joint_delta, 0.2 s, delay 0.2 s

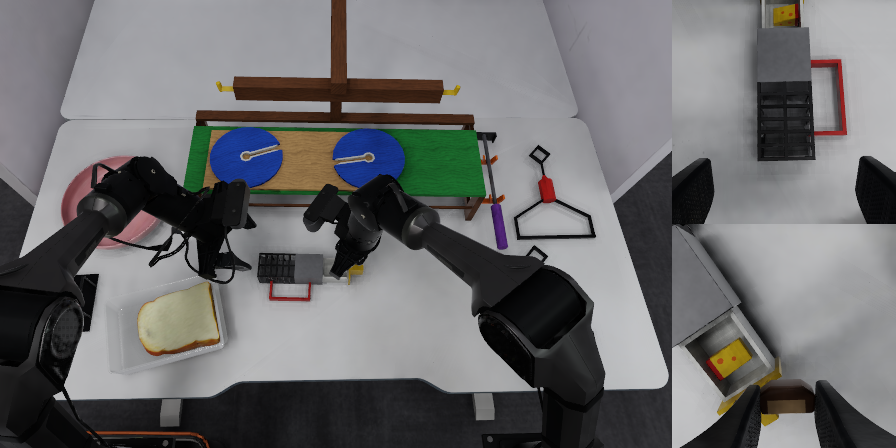R joints 37 121 -89 -2 55 -20, 357 -45 68, 11 9 -99, 83 -55 4, 28. L joints -5 109 -72 -37 62 105, 342 144 120, -3 -53 -85, -100 5 0, 71. Camera 13 6 849, 45 -2 -89, -1 -100 2

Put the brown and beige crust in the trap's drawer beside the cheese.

R550561403538570237489 L500500500500500500501
